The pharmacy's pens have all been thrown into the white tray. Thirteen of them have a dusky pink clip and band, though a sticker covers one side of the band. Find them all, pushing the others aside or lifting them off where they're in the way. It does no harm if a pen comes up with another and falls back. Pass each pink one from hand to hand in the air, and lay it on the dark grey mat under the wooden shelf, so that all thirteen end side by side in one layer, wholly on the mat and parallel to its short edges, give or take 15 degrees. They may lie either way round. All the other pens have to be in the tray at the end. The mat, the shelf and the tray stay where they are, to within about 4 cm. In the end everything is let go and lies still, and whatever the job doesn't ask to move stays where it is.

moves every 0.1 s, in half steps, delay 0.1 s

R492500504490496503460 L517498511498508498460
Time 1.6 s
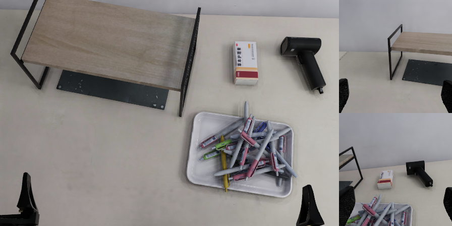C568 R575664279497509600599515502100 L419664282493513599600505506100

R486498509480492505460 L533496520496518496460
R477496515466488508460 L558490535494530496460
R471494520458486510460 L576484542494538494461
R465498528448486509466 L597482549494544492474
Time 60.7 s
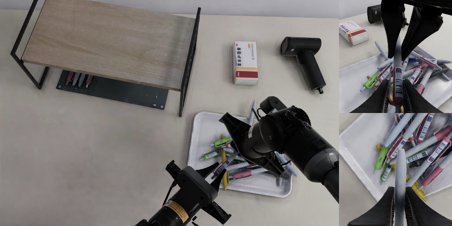C568 R538694304486598514571520432015 L527693293566533567572499430014

hold
hold
hold
R506474498 L475512491498496500490
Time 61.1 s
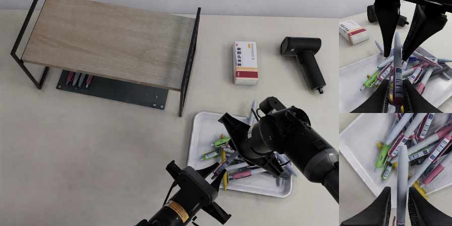C568 R537694303485598514570520432019 L527693293566533567572499430014

R512450495500502498500 L453526482498494502490
R520454499500508496500 L404528497492480506490
R528472502498518494500 L365518519486466507490
R537500512500526492500 L342510545484458507490
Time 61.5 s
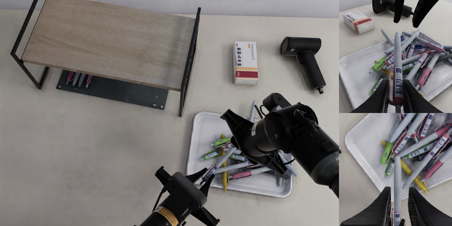C568 R538688303485598515569521431019 L518698291562538569574501433014

R541518518500530492500 L335508559486456507490
R541526524502532492500 L338518571488460505490
R543536524501534490500 L342524577490464503490
R543544522499534490500 L350528584494470500490
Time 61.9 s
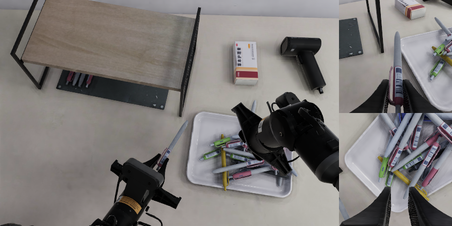C568 R543688306490598518558521421019 L491700301542545579588500453014

R545546522497534490500 L363524588500476498490
R543546522497534490500 L369526593504478498490
R543544522497534490500 L373532595504480498490
R541542520497532490500 L381532599506482498490
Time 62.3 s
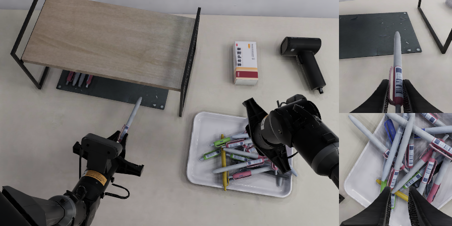C568 R548694310497598520542519411019 L467705317528547584595500468014

R539538518497530490500 L393530604508484496490
R535534514500526492500 L418526613512488495490
R531530514500522492500 L434526618514492495490
R527526513500518494500 L462522608514496495490
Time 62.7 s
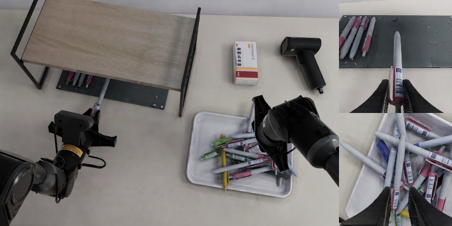C568 R553699313504598520528518406019 L450711335519544588598501478014

R525526509498516494500 L483518599514498495490
R520520505498510494500 L495510560510500495490
R514514503498506494500 L500504528
R510510501 L500502506
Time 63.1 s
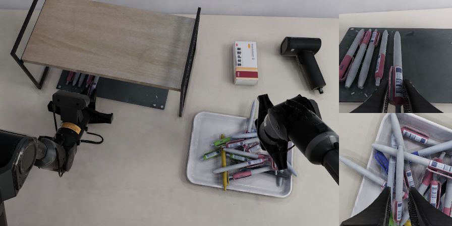C568 R555701314507598520521518404019 L447715349519538591598501479014

R510510501
R508508502 L496498502
R508508502 L498496502
R506506502 L498496502
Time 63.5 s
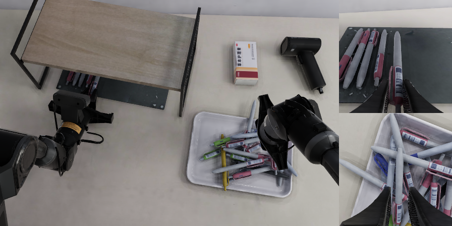C568 R556702314508598519521517404019 L447715349520538590598500479014

R504502502
hold
hold
hold
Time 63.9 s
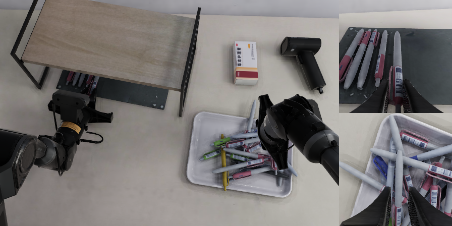C568 R556702314509598519521517404019 L447715350520538591598499479014

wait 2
R502518504 L503504518
R504536506 L506508536502500500490
R506550508 L507516550
R506558508 L507526552498498500490
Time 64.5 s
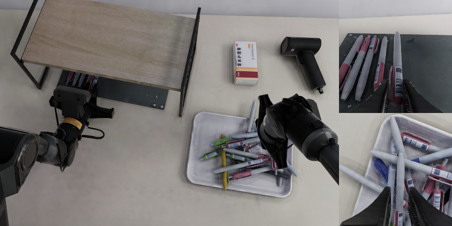C568 R557705316509598519521517404019 L447714354520535592598500479014

R506554504 L506532536
R504544502 L503536518
R502526498 L502528504
R502514494 L500518498
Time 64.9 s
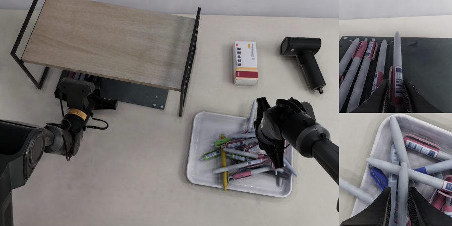C568 R558712317509598519521517404019 L448718360520534592598500479014

R502508492 L500510498
R502508492 L500508498
R502506492 L500508498
R502506492 L500508498
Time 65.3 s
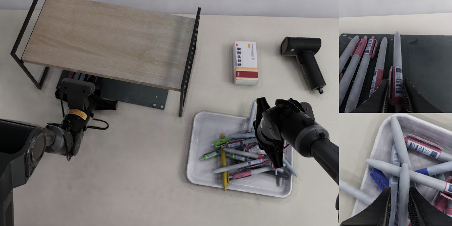C568 R558713318509598520521517404019 L448719360520535592598500479014

R502506492498500500480 L500508498498500500514
R500504496500500500480 L500506498498500500507
R500502498500500500491
R500500498500500500491
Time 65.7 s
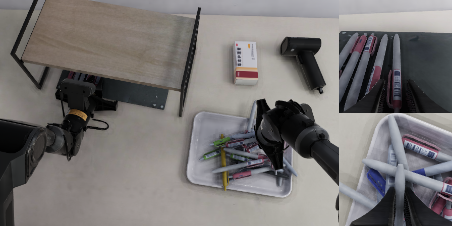C568 R558714317509598519521517404009 L448720360520536591598500479022

R500500498500500500491
hold
hold
R500490496 L495490476
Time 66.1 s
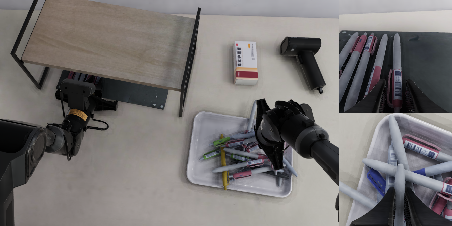C568 R558714317509598519521517404009 L448720360520536591598499479021

R500480496 L489480451
R498462494 L489464416
R496446494 L492450396504502500500
R488434493500496502491 L514444387502508500506
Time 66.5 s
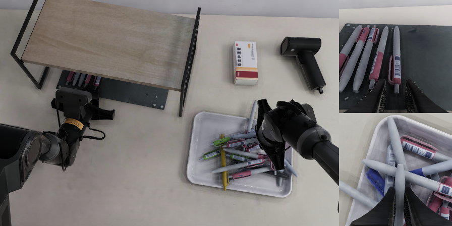C568 R559712316510598519520517403009 L447718351519538590598499479021

R480428495500490504491 L540444384498512502506
R463430488500476506491 L576448388496518502500
R451434483500466508491 L596454395498522500500
R441448477501456512491 L607462398500526500500
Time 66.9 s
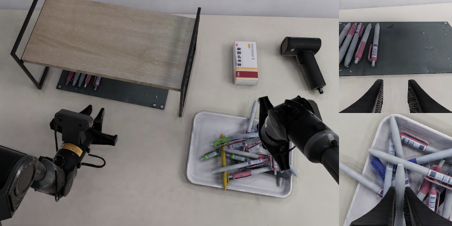C568 R556703314508598518526516405009 L454709332526540588596499472026

R436458473501450514491 L609470398500526500500
R434466471499448514491 L611472398504524500500
R436472465497448512491 L611470400506524498500
R440476467497452510491 L609470400508524498500
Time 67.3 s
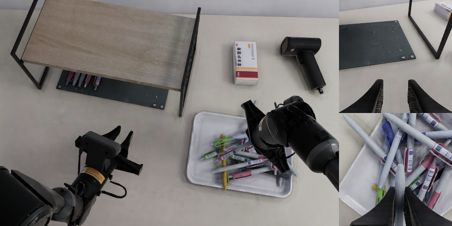C568 R548698310498598519546518413009 L472704317538539584591499458026

R446478469499456510491 L607466402508524498500
R455478474499464510491 L607468402506524498500
R461480478498470508491 L607468404504524500500
R473484485498482506491 L609468408502524500500
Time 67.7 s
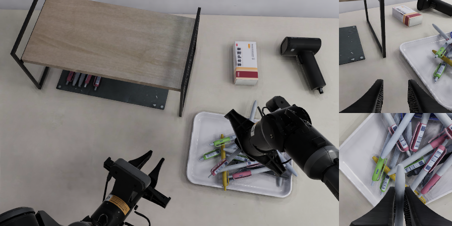C568 R540695305489598515566519428009 L494699298553536577583499444026

R482486493500490504491 L609468408502524502500
R488486499502494504491 L592474421500522502500
R490486499502496504491 L574478432500518502500
R490486499 L542486460500510502500
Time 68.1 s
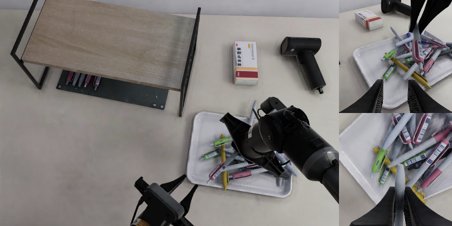C568 R538695304487598514570519431009 L511695284563535569574499433026

R492486498 L519492481
R492490500 L506496494
R494492500 L502496496
R496494502 L504494496
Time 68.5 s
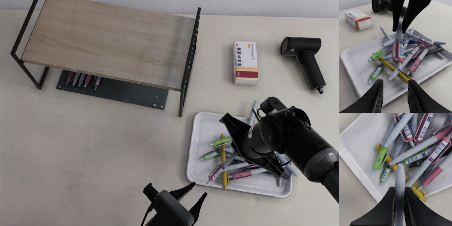C568 R538694304486598514570520432009 L515694281564536568573499431026

R498494504 L504494496
R498496504 L502494498
R498498504
hold
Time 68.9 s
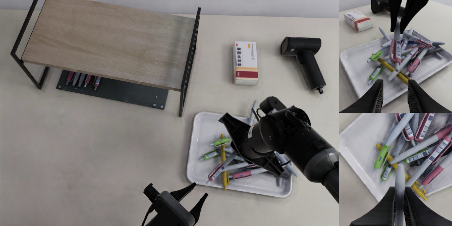C568 R537694304486598514570520432009 L515693281565536567572499431026

hold
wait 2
L515500515502500500500
L530500530
L540502542502502498500
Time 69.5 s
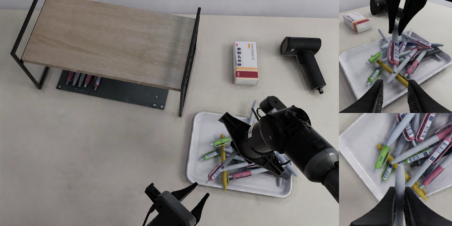C568 R537694304485598514570520432009 L517692281565535567572499431026

L543506548
L534508540
L528508531
L515510519
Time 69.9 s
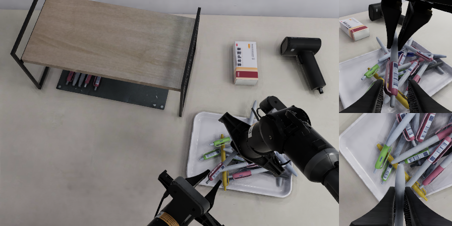C568 R537694304485598514570520432009 L523692288566534568572498431026

L507510510
L500510506
L498508506
L498508506
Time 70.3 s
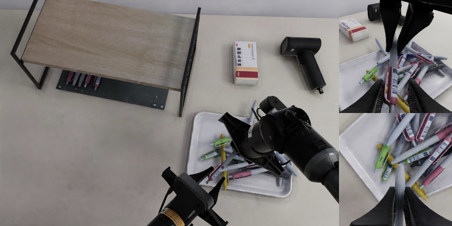C568 R537694304485598514570520432009 L525692289566534567572498431026

L498508504
L500506502502500502473
L500504502502500502473
L500502500502500500487
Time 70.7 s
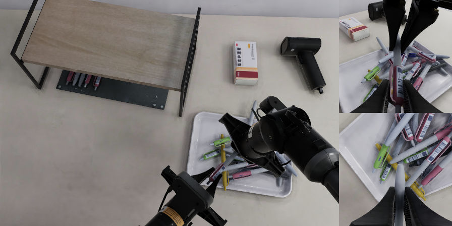C568 R538694303486598514571520432009 L524693290565534567572499431014

L502500500500500500487
L502500500500500500487
R500500500500500500514
R500500500500500500511
R500500500500500500507
hold
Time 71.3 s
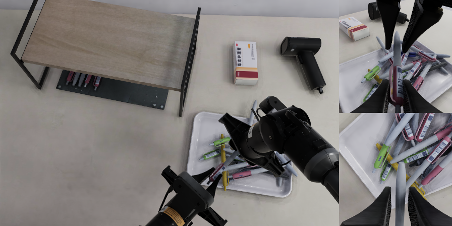C568 R538694303486598514571520432019 L524694290565535567572499431014

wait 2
R506474498 L477512491498496500490
R510448495 L457526482498494502490
R522452497498492498500 L408528503492480504490
R534470498496482494500 L373520527488468507490
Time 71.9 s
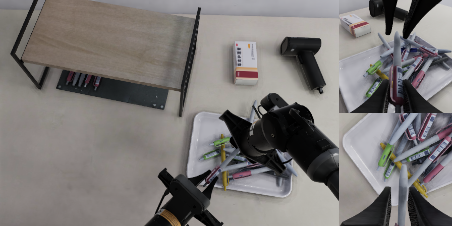C568 R537689304485598515571521433019 L521696289564536568573500431014

R542502504492472492500 L352512550486460507490
R547520510491464490500 L343510567486456507490
R549532511489460489500 L348518574488460505490
R549538513489458489500 L352526580490464505490
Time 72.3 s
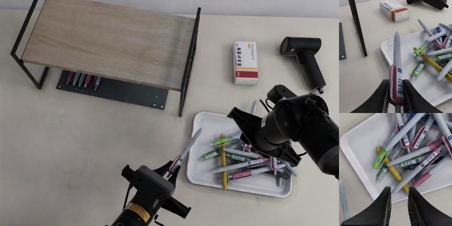C568 R543688305487599511580517443019 L498698297547543577585501447014

R551538513487458489500 L360530586494468500490
R551538513487458489500 L371530589498474500490
R553538513489458489500 L379532593502478498490
R555538513489458489500 L383534594504480498490
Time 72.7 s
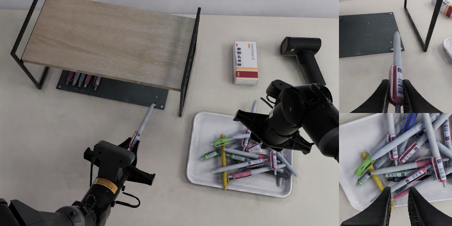C568 R550694308489599503591511461019 L475703312531546583594500465014

R555536513489460487500 L393534598506482496490
R553534513489460487500 L406532605508484496490
R549530511491464488500 L430528612512486495490
R545528510491468490500 L446528615514490495490
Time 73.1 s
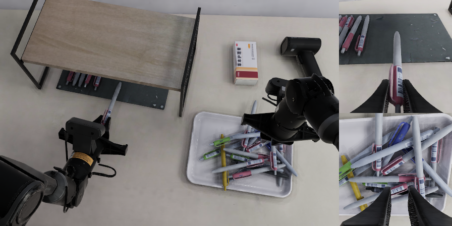C568 R557699311494600497598505481019 L457710329521545587597501476014

R538524506491474490500 L470522604514494495490
R534520504492478492500 L489518593512498495490
R524514501494484494500 L497510556508500496490
R518508497496490496500 L499506526
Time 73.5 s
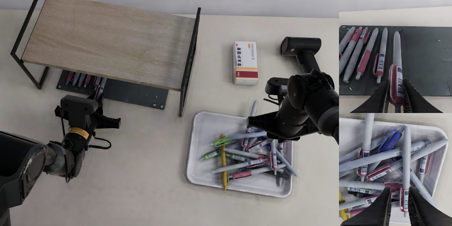C568 R561702313498600494600502493019 L452714347519538590598500479014

R514506495496494496500 L498506504
R512504495496496496500 L496504500
R512504495 L496502500
R512504495 L496502500
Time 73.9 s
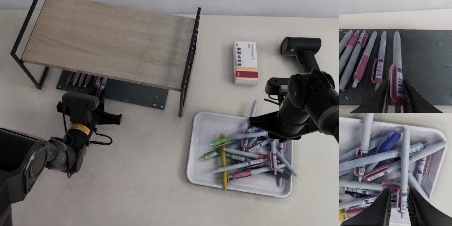C568 R562702313498600493600502495019 L452714348520537591598500479014

R510504495
R506504498
R504502498
hold
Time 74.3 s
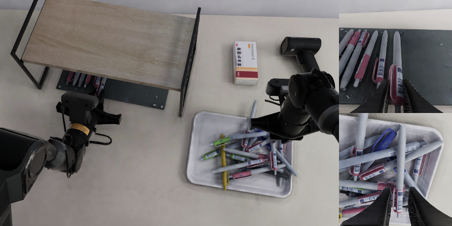C568 R563703313499600492600500497019 L452715349520537591598499479014

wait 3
R500518498 L503504518
R500536496 L506508536
R500554496500502500500 L509514550498500502490
R500562496 L511520555
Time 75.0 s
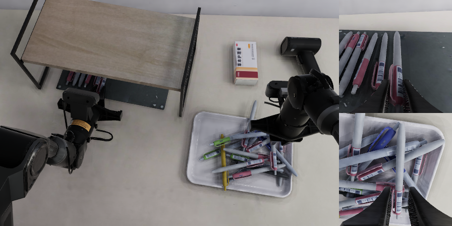C568 R564704312500600491600500497019 L452715351520537591598499479014

R500554500 L508524540
R500544500 L505528524
R500526502 L503518510
R500514500 L500510504
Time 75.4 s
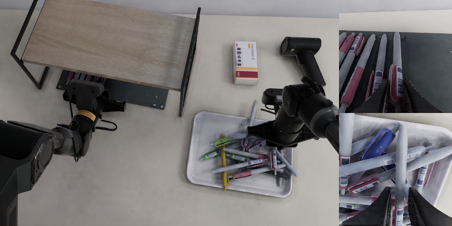C568 R564713311500600490600500497019 L454719359519538591598499480014

R500508500
R500506500
R500504500
R500504500
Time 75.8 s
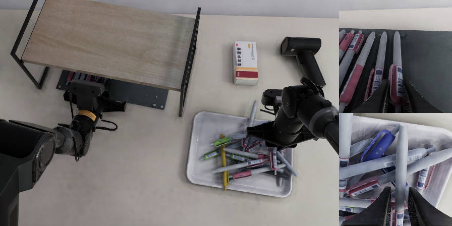C568 R564714311500600490600500497019 L454720359519538590598499480014

R500504500502502500480 L500500500498500502514
R500504500500502500480 L500500500498500502507
R500502500500502500491
R500500498500502500491
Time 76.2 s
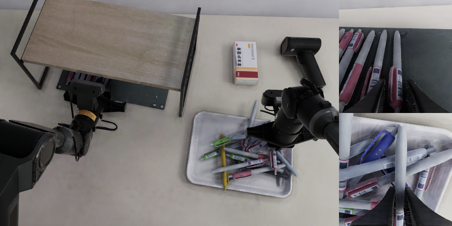C568 R564715312500600491600500496009 L454720359519539590598500479021

R500500500500502500491 L500496500
L500496500
L502496500
R500486500 L496486472
